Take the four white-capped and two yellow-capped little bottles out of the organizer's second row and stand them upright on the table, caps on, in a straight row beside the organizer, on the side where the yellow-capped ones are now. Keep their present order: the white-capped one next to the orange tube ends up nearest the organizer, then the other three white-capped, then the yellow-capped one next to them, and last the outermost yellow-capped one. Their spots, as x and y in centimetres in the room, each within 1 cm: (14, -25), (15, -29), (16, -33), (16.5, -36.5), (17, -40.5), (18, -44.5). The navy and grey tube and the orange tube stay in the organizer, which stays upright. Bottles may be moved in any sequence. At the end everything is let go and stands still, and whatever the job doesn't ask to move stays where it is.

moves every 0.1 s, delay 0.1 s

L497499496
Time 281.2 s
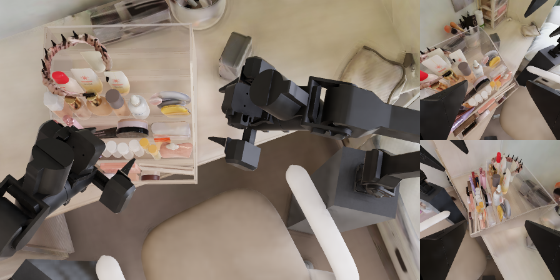C576 R506726319428567518522497598086 L462725304549564559578500437086

L488495485
L477492470
L467492458
L462496450
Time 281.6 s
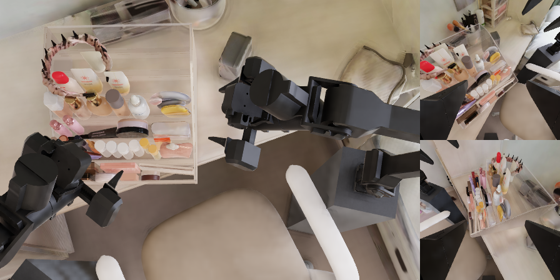C576 R506726319428567518522497598086 L455723296548564560578500437086

L460500447
L462505448
L467509454
L474510464
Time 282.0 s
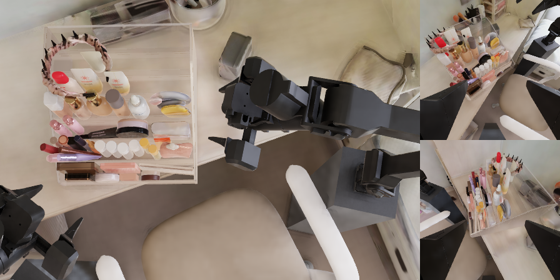C576 R506726319428567518522497598086 L439723276548564560578500437086

L484507477
L494503491
hold
hold
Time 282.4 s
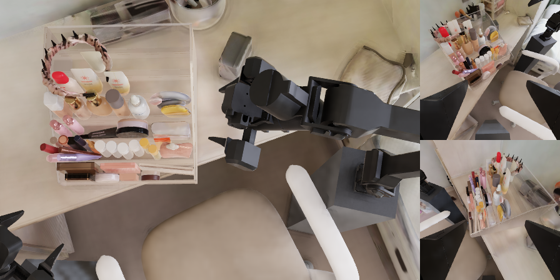C576 R506726319428567518522497598086 L433724267549562561578500437086

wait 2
R497500500
R490505500498501497500
R479509498497502494500
R470516497496503491500
R464522495495504489500
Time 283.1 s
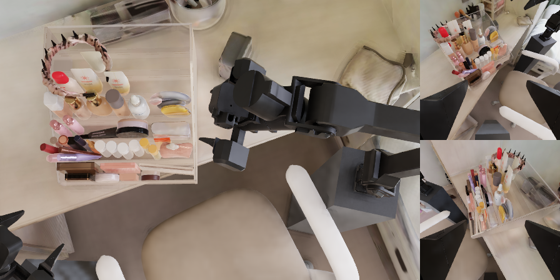C576 R500729319432571518524498597086 L433724267549562561578500437086

R461528494495505488500
R460533493496505487500
R461537491497505487500
R465538490498504488500
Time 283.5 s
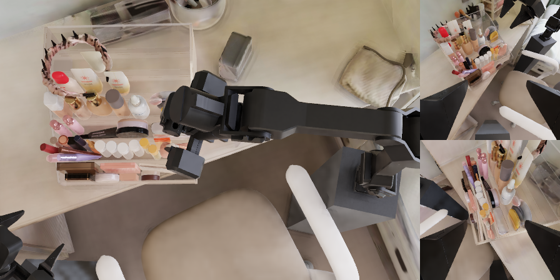C576 R485741316446583517530499595086 L433724267549562561578500437086

R472536489498504490500
R480529492499503493500
R488518496500502496500
R495507498
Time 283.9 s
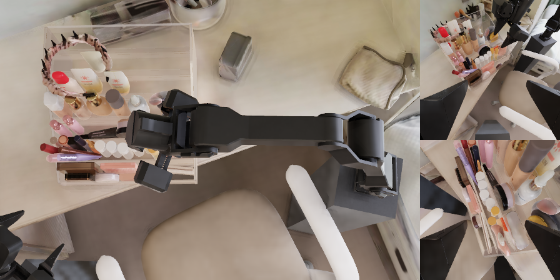C576 R475754312458589518534497594086 L433724267549562561578500437086

hold
hold
hold
hold
R499506500500500500460
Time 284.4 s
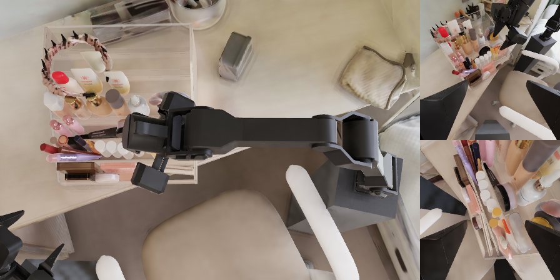C576 R474755312459589518535497594086 L433724267549562561578500437086

R499512500500500500460
R499514499500500500460
R499515500500500500479
R499515500
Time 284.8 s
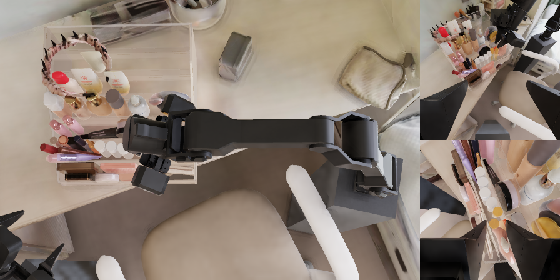C576 R474760312459589518535497594028 L433724267549562561578500437086

R500514500
R500512500
R500510500
R500507500
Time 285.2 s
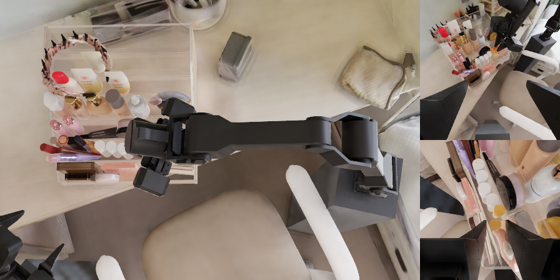C576 R474765312459589518535497594028 L433724267549562561578500437086

R500505500
R500504500
R500502500500500500484
R500501500500500499484
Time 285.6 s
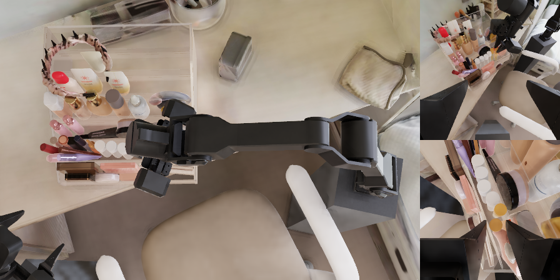C576 R474767312459589518535497594023 L433724267549562561578500437086

R499500500500500500495
hold
hold
hold
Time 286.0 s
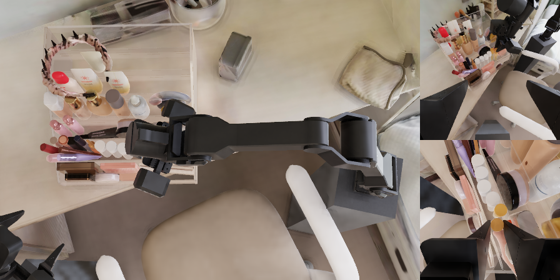C576 R473767312459589518535497594017 L433724267549562561578500437086

R500494500500500500506
R500488500
R500485500
R500485501
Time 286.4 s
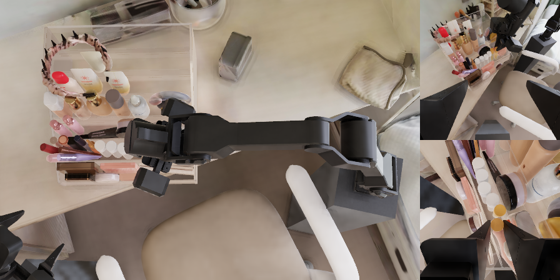C576 R474764312459589518535496594017 L433724267549562561578500437086

R500485500
R500484500
R500484500
R500488500
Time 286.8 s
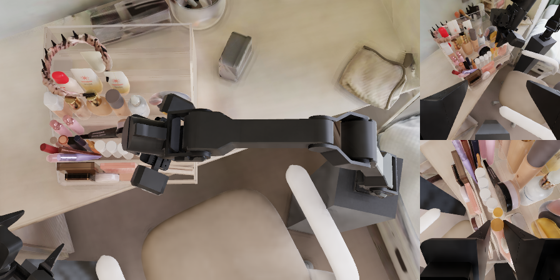C576 R473758312459589518535497594017 L433724267549562561578500437086

R500488499
R500487499
R500485500
R500485501
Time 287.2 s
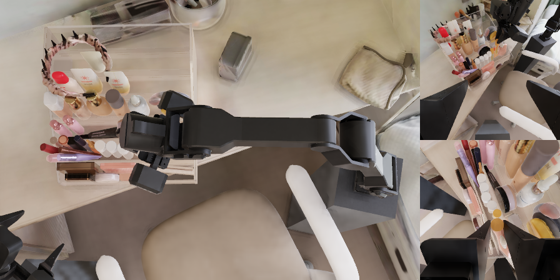C576 R473752312459589518534497594017 L433724267549562561578500437086

R500486500
R500486500
R505488498
R509491497
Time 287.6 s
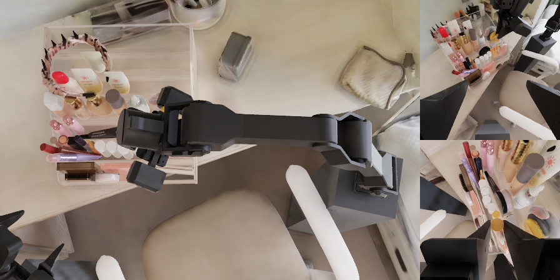C576 R473747312459589518534497594017 L433724267549562561578500437086

R512492496
R512491496
R512491496
R512491497
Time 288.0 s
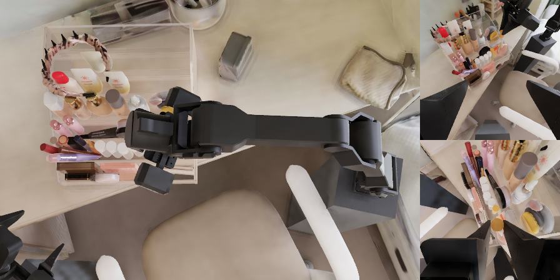C576 R477744310459589518534497594017 L433724267549562561578500437086

R508495498
R503498499
hold
hold
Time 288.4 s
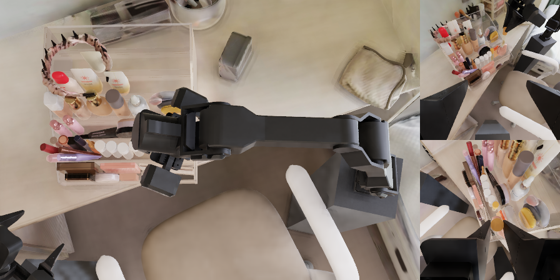C576 R480741309459589518534497594017 L433724267549562561578500437086

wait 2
R502499502
R507498512500503500500
R516499524500506499500
R526499534500510500500
R536499542500512500500
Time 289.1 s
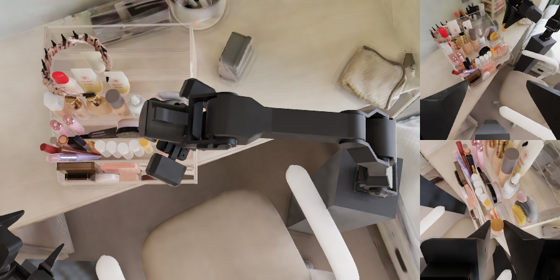C576 R485741316460589521540496592017 L433724267549562561578500437086

R546500547500514500500
R555502549500516500500
R562506546500518501500
R568509542500519501500
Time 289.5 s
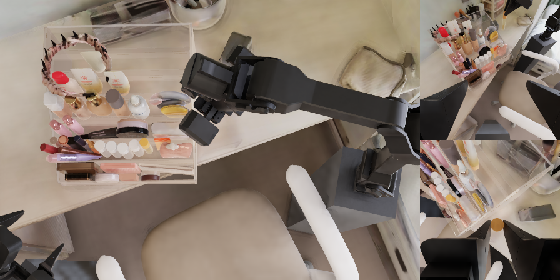C576 R505741334465589529558497581017 L433724267549562561578500437086

R573514536500520500500
R576518528501520500500
R575524519500520500500
R572528512500520500500
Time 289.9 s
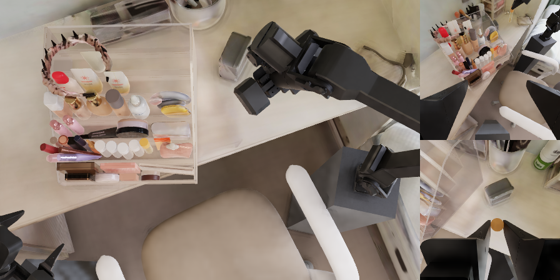C576 R535746347474589538579497562017 L433724267549562561578500437086

R568529505501520500500
R561531499501518500500
R554532496500517500500
R546531493500515500500
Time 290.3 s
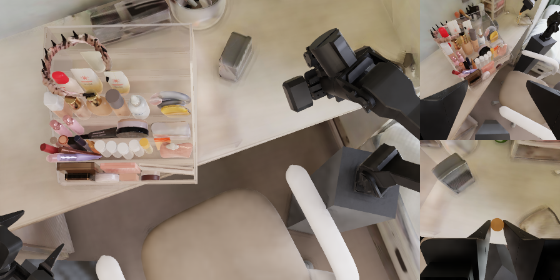C576 R562758348485588544592497538017 L433724267549562561578500437086

R538528492500513500500
R529523492500510500500
R520518494500507500500
R511511496500504500500
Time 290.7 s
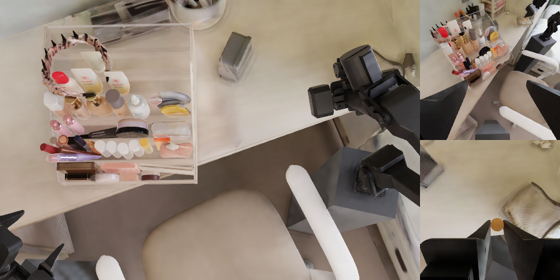C576 R576768345493588546598497522017 L433724267549562561578500437086

R504504499
hold
hold
hold
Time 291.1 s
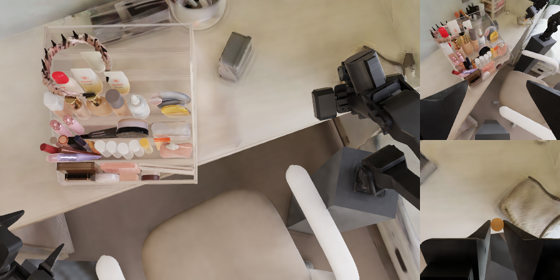C576 R578770345494588547598497519017 L433724267549562561578500437086

hold
R500503500
R500505500
R500507500
R500507500
R500506499
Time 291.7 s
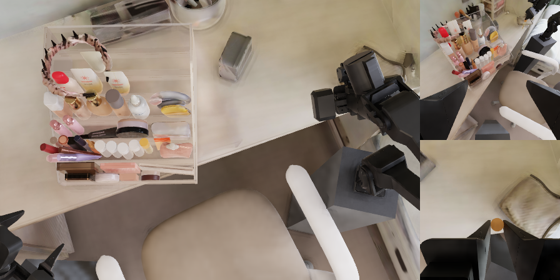C576 R578772345494588546598497519017 L433724267549562561578500437086

R500504500
R501502500500500500514
R501502500500500500510
R500501499500500500505
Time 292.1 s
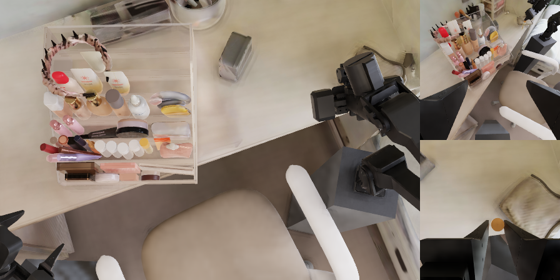C576 R578773345493588547598497519022 L433724267549562561578500437086

hold
hold
hold
hold
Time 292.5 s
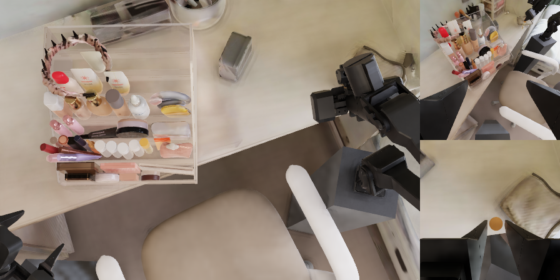C576 R578773344493588547598497520026 L433724267549562561578500437086

hold
R500494500
R500488500
R500486500
R500485500
R500485500
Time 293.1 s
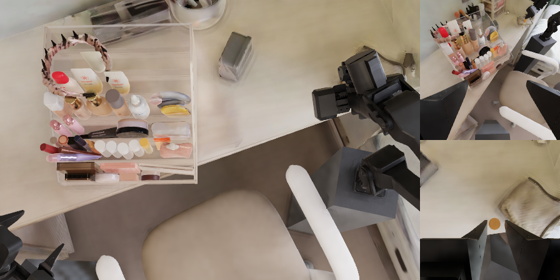C576 R578769345493588547598497520026 L433724267549562561578500437086

R500485499
R500491499
R500497500
hold
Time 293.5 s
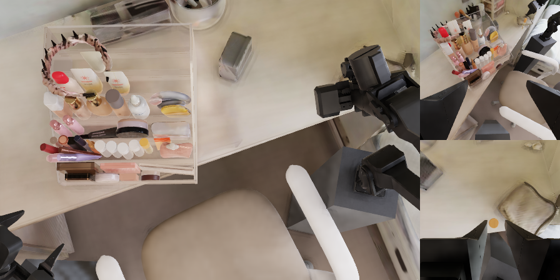C576 R578764344493588547598497520026 L433724267549562561578500437086

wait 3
R497499501
R490494503499497500500
R480486508500493500500
R469480511500489500500
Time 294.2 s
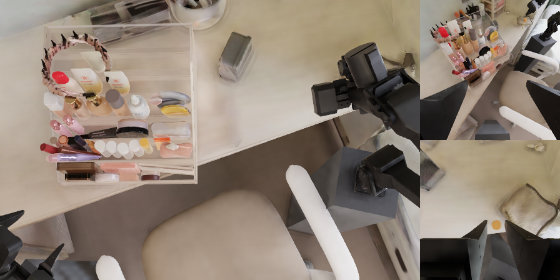C576 R575762346492588546598497522026 L433724267549562561578500437086

R458477512500486500500
R447475512500484500500
R436476509500482500500
R425478504500480500500
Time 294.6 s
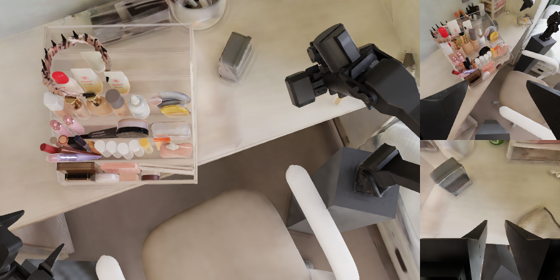C576 R557753351483588544591497541026 L433724267549562561578500437086

R417482497499479499500
R412486488500479499500
R409493478500479500500
R409498467500479500500
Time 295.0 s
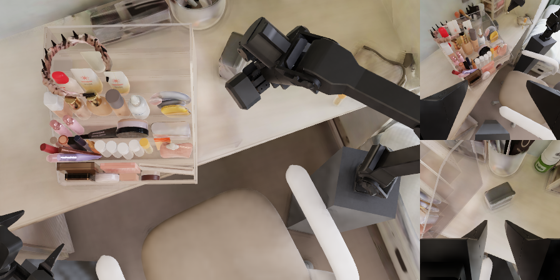C576 R523747348472589536575496566026 L433724267549562561578500437086

R414504458499479500500
R422509451499481500500
R432512447500483500500
R443514448500485500500
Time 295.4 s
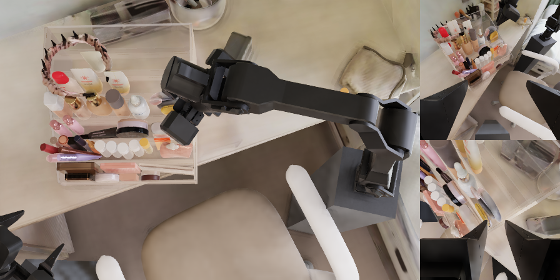C576 R489750331464589526554497584026 L433724267549562561578500437086

R456513455500487500500
R470510466500491500500
R483506479500495500500
R493502491
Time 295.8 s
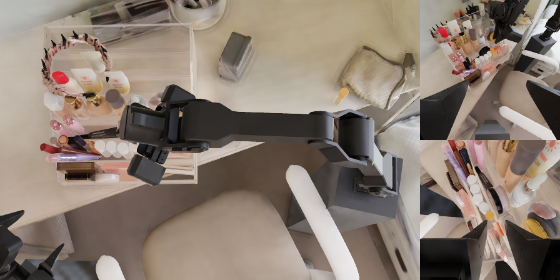C576 R473755315460589520539497592026 L433724267549562561578500437086

hold
hold
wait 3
R499506501
R498512501
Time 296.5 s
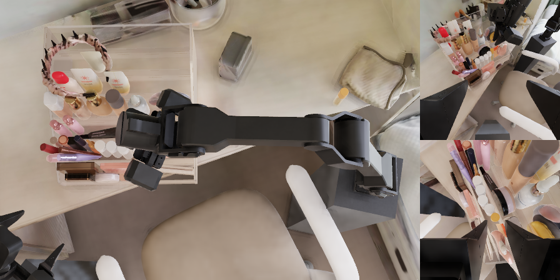C576 R472755314460589520539497592026 L433724267549562561578500437086

R497515502
R497515502
R497514501
R497513502
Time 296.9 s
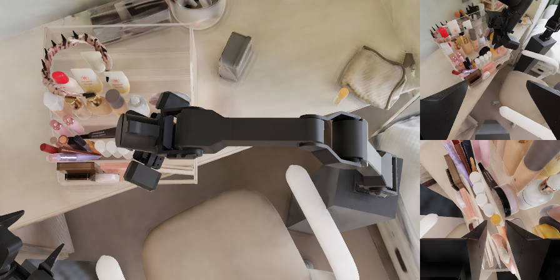C576 R471761314460589520539497592026 L433724267549562561578500437086

R498513501
R498510501
R499509501
R499505501
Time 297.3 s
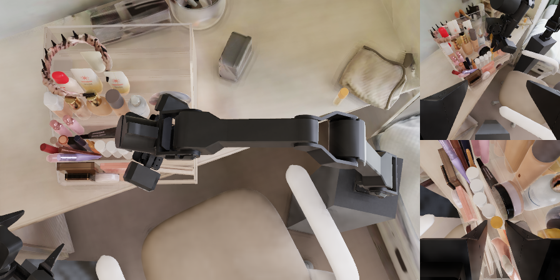C576 R470766315460589520539497592026 L433724267549562561578500437086

R500505501
R500502499500500500487
R500501500500500500487
R500500500500500500495
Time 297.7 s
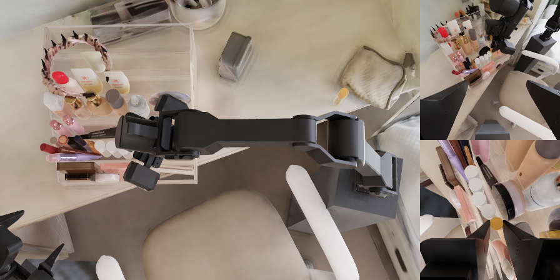C576 R470767315460589520539497592017 L433724267549562561578500437086

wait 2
R500501499500500500506
R502495500
R503489499
R503485499
R502483498
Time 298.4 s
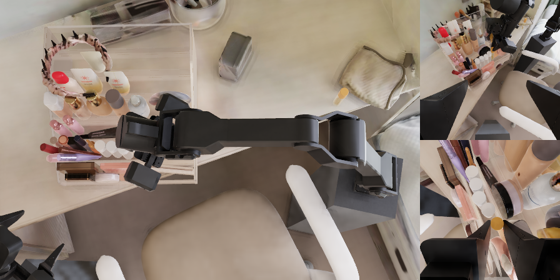C576 R470765315460590520539496592017 L433724267549562561578500437086

R503484498
R503484499
R503484499
R502486499
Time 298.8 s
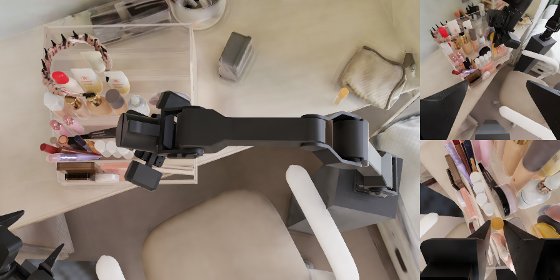C576 R471759314460590520539496592017 L433724267549562561578500437086

R501486499
R500484500
R500483500
R500484501
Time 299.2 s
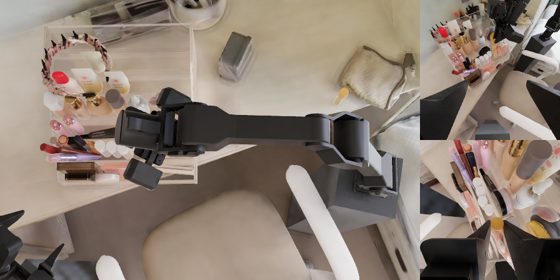C576 R472753314460589520539496592017 L433724267549562561578500437086

R500485500
R500485501
R503486499
R507488497
